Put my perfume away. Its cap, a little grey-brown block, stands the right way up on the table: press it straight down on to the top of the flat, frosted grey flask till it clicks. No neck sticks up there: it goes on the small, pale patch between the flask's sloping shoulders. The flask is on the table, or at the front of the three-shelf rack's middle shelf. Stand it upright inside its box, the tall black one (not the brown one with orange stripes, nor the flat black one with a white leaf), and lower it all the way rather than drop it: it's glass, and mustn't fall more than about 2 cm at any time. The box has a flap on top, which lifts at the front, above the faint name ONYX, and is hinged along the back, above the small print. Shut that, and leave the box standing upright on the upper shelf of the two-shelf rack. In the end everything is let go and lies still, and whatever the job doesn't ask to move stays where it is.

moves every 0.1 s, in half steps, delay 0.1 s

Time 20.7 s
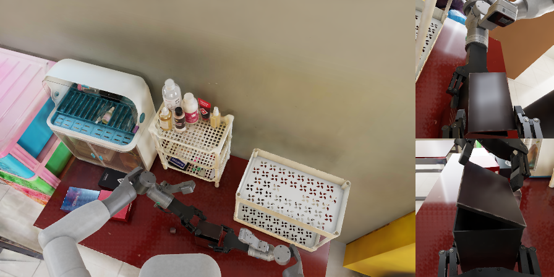C560 R499798314406518530530500595063e580755223 L492780319580536451474447419065e390724295

L500500500514500496506
L499496497528500491500
L498492496540500486500
L499492495549502482500
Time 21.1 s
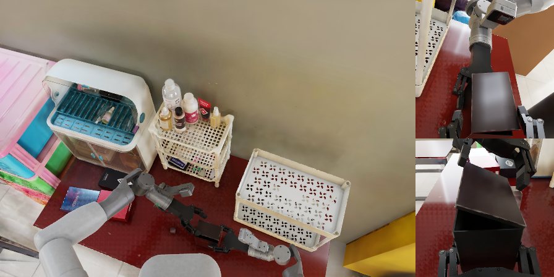C560 R498798314406518530530500595063e580755223 L492780319581539457473461412072e387723293

L499492495554500483500
L499490495554500483500
L499488495552500482500
L498490496551500483500
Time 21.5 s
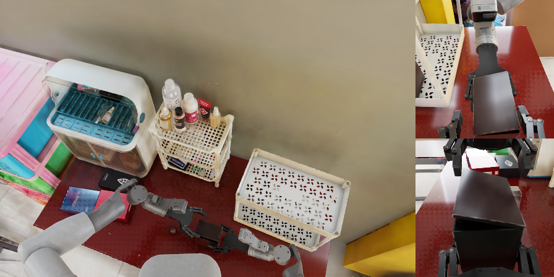C560 R499798314406518530531500595063e580755223 L492779319586543473470501405073e379722286

L499488502535500488500
L502484508521500491500
L505476519511500497500
L506466529
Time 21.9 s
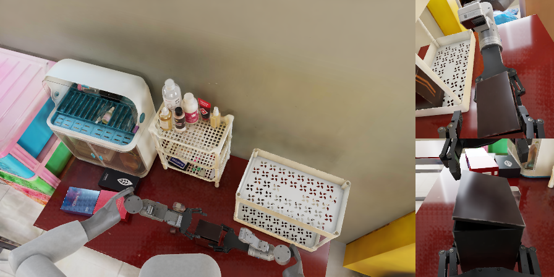C560 R499797314406518530531500595063e580756223 L492777318589541481470524408073e375721281

R498500496 L512458544
R498500496 L513458554
L515472557
R502500504 L520482562
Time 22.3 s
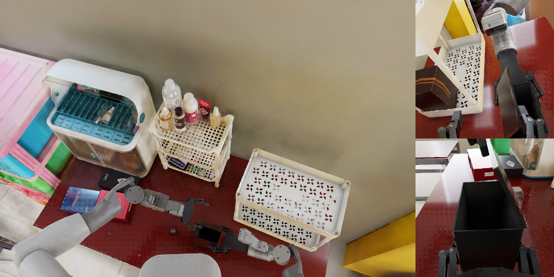C560 R498797313406518529530501596063e580756223 L494770327590541483471526408073e378720285

R502500504 L516496556
R502500504 L515504546e531520522
R504502505 L508506523e518518508
R504502505 L503502506
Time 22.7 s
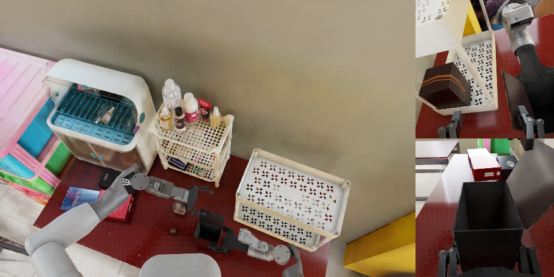C560 R498797313406518529529500596063e580756223 L497769337590541483470526408073e384722291

R502502504
R502502504
R502502504
R502500504
R504500505
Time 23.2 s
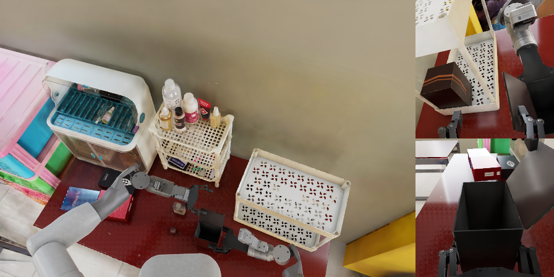C560 R498797313406518529530500596063e580756223 L498769338590541483471526408073e384722291

R503500502
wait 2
R502500504
R502500504
hold
L477496500
L453494501
L438510496508508509500
L437528489519520520500
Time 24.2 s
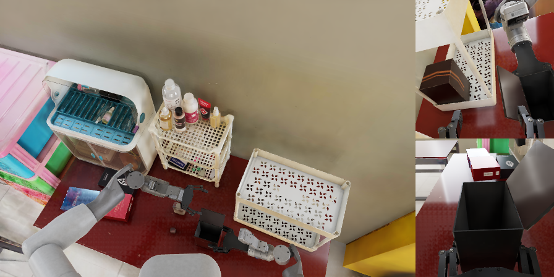C560 R498797314406518529530500595063e580755223 L491770337589543482468526409073e382721289

L444548486529534530488
L448562482534540538488
L455566478537544540485
L456566477537546540491
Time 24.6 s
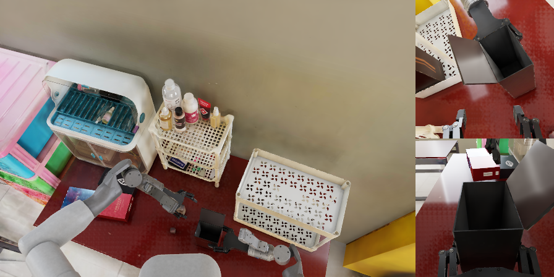C560 R498797314406518530530500595063e580755223 L479781334569567474440533427061e382718291

L457566475535546539489
L458566473535544539493
L459566472535544539493
L457566471534546541500e514478520
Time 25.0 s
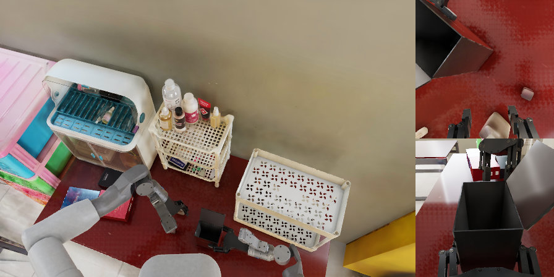C560 R498797314406518530530500595063e580755223 L469796330537590479412526460048e384715294

L459564472533544540500e518478522
L459560474532542537500
L470546476522532526500
L481532477512522519500
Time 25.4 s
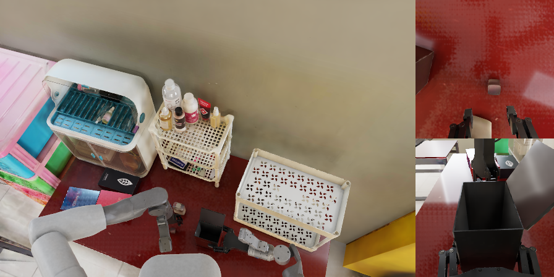C560 R498797314406518530530500595063e580756223 L460809326506600496400506492046e387712297

L491516488507510508500e510488510
L499506490e505486507
hold
hold
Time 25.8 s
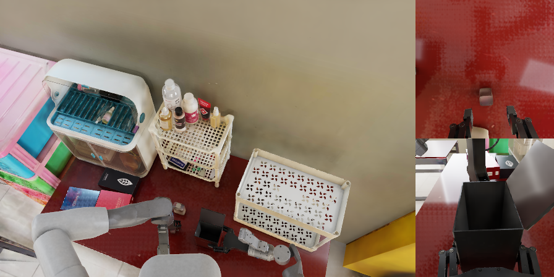C560 R498797314406518530530500595063e580756223 L458812324500600500400500499046e389712299

hold
L502512501
L502524501
L501532498499502502500
L502534497e518504513
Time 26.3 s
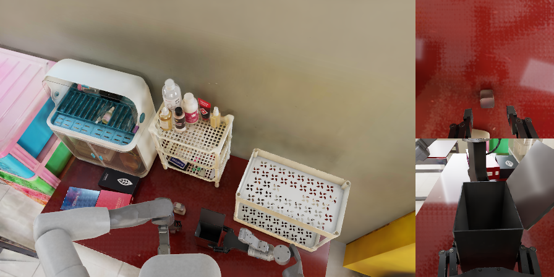C560 R498797314406518530530500595063e580756223 L458815324500600501400500500046e390712299

L503532499e516500512
L499528502
L499516502500502500460
L499508497500502500460
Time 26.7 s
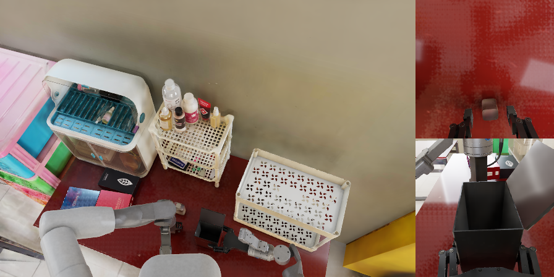C560 R498797314406518530530500595063e580756223 L459820325500600500400500501039e393713301

L498502499500500500468
L499502497500500500482
L499502497500500500482
L499502497498500499482
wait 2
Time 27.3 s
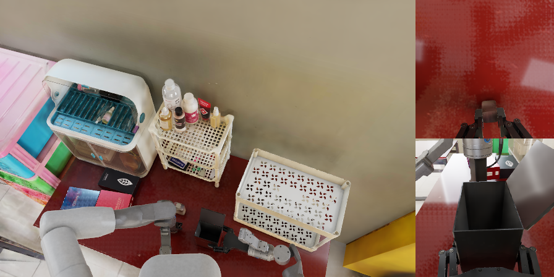C560 R498797314406518530530500595063e580756223 L459821325500600500400500501019e392713301

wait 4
L498474499
L498446499
L503402506
L505376507
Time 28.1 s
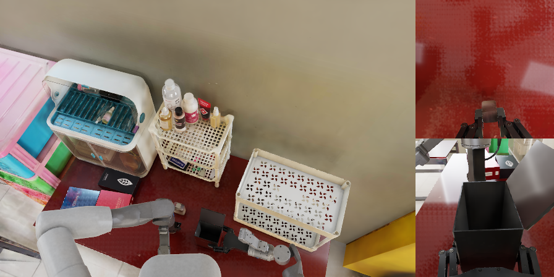C560 R498797314406518530530500595063e580756223 L458814323500600498400500501019e391710300

L512396528504508500490
L514428543504514500490e514438515
L517466558504520500490e533450523
L516490572504524500490
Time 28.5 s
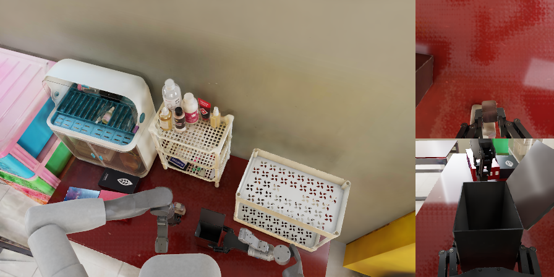C560 R498797314406518530530500595063e580756223 L460797327500600498400500508019e391700301

L518502573502524501490
L519504571502524501490
L520504562503520499490
L517504554503518499490
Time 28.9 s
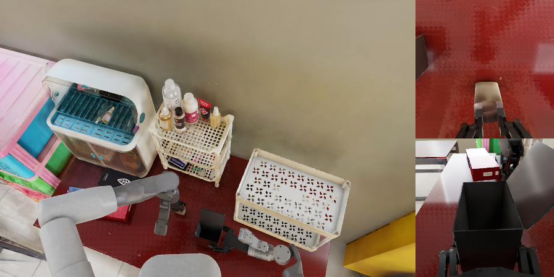C560 R498797314406518530530500595063e580756223 L464798341500600499403500525019e398698306

L512500532502510501490e524494511
L506498513e511492504
L501496503
L501496503
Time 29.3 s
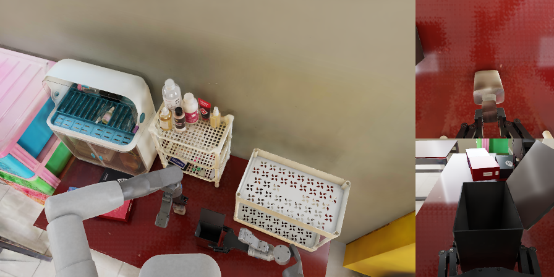C560 R498797314406518530530500595063e580756223 L465798346500600499405500531019e402699308

L501496503
L500496504
L500498504
L500498504
L501496503
L501496503
L501498503
L500498504
L500496504
L499506502
L499516502501502498490
L499520502
L497516501
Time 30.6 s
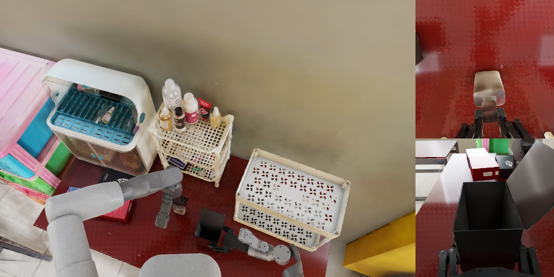C560 R498797314406518530530500595063e580756223 L466800346501600500405501532019e402700308

L498514499
L498518496
L499514495
L499508497
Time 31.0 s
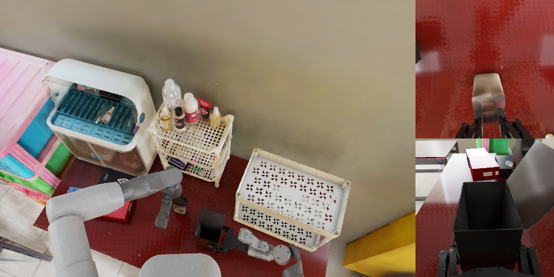C560 R498797314406518530530500595063e580756223 L465802346501600500405501532019e402701308

L499498497
L499490497
L499482497
L500474504
L501482505
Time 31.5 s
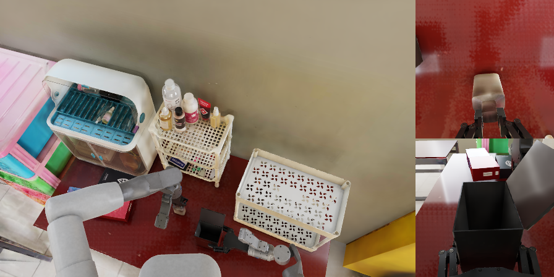C560 R498797314406518530530500595063e580756223 L465800345500600499405501532019e402700308

L501490505
L502494504
L502494504
L502494504
L502494504
L501494505
L501494505
L501496503
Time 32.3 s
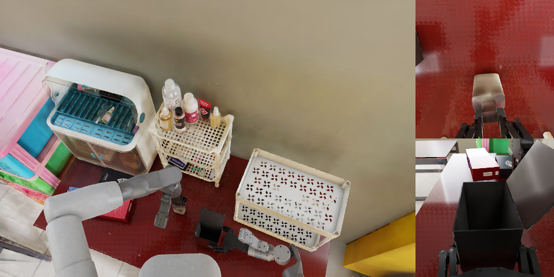C560 R498797314406518530530500595063e580756223 L465799346500600499405500532019e402699308

L501496503
L502496504
L502496504
L502498504
L502498504
L503496502
L502496501
L503498502
L502498504
L502498504
L502498504
L502498504
L502498501
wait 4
L500482496
L500466488
L500440479
L500420472
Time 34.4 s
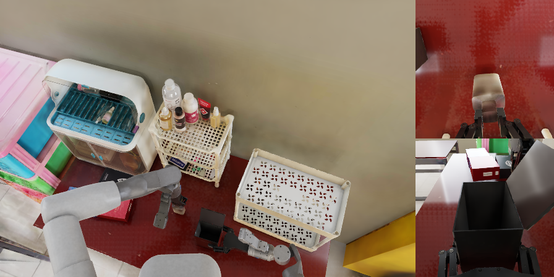C560 R498797314406518530530500595063e580756223 L465794344500600499405500532019e400696307

L499408469
L498404467
L499404465e490414473
L500404468e495408469
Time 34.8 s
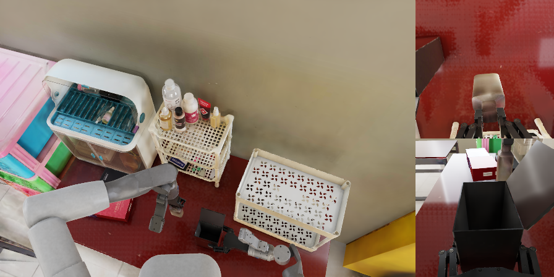C560 R498797314406518530530500595063e580756223 L465776336501600499405501532019e396685303

L501412470
L508424470
L527444469
L542460471e540438491
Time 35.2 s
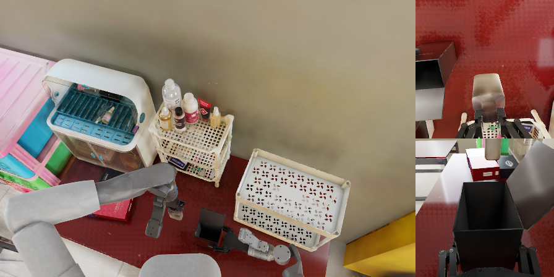C560 R498797314406518530530500595063e580756223 L467760329501600499405501531019e396670298

L557480469e561438498
L560492472
L567504467501500503490
L575506467
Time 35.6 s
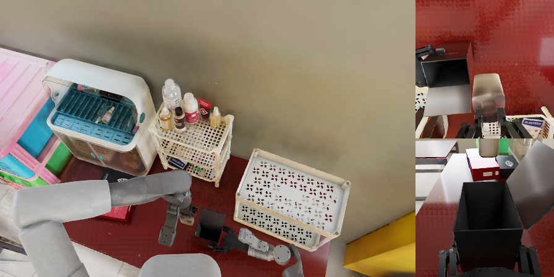C560 R498797314406518530530500595063e580756223 L479756322500600500405500531019e407661299

L573506470e578472506
L570506471500498500490e575472502
L547502483
L535502488
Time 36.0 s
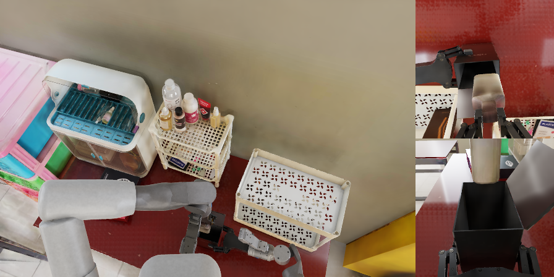C560 R498797314406518530530500595063e580756223 L493757316500600500405500530019e420658300

L517500494
L505500499
hold
hold
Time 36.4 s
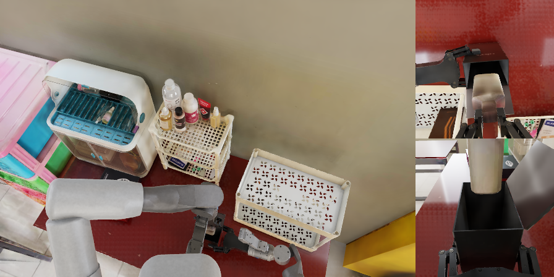C560 R498797314406518530530500595063e580756223 L496757315500600500405500530019e424657301

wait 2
L500514500
L499526502
L499546502
L500560500
L498572496
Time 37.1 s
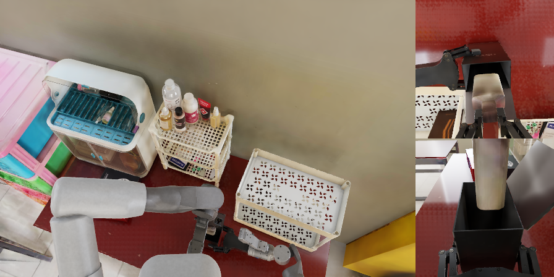C560 R498797314406518530530500595063e580756223 L497763316500600501405500530019e425660303

L498578496
L496580495
L497578498e503568532
L497578498e498576531
